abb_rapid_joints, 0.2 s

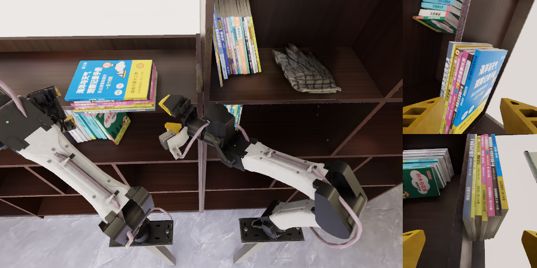R joints 47 73 48 21 -13 -90, 265 114 18, 50 86 -6, 5 4 100, 94. L joints 55 71 104 -81 38 -68, 225 362 110, 81 9 -58, 55 27 79, 52. Camera -166 19 549, 56 -1 -83, -3 -100 0
T_ROB_R: MoveAbsJ [46.6,72.6,48.0,20.8,-12.6,-90.2], vmax, fine, tool0;
T_ROB_R: g_MoveTo 94.0;
T_ROB_L: MoveAbsJ [55.0,70.7,104.0,-81.1,38.3,-67.8], vmax, fine, tool0;
T_ROB_L: g_MoveTo 51.8;

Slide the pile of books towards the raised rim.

T_ROB_R: MoveAbsJ [48.7,78.5,54.7,22.0,-8.9,-90.0], vmax, fine, tool0;
T_ROB_L: MoveAbsJ [55.0,70.7,104.1,-81.1,38.3,-67.8], vmax, fine, tool0;
T_ROB_L: g_MoveTo 50.7;
